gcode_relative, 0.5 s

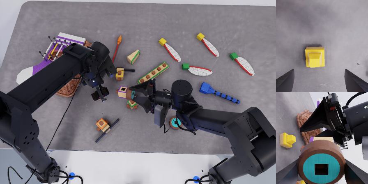R 278 12 134, 22 96 -15, 36 6 93, 51. L 313 151 83, 2 -3 -100, -88 -48 -1, 57. Camera -12 -14 824, 39 1 -92, 3 -100 0

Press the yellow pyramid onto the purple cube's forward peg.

T1 G91 G1 X43.7 Y-32.6 Z21.0 A8.6 B24.2 C-14.4 S36.4
T2 G91 G1 X3.2 Y2.7 Z-8.0 A0.3 B0.4 C0.9 S57.1
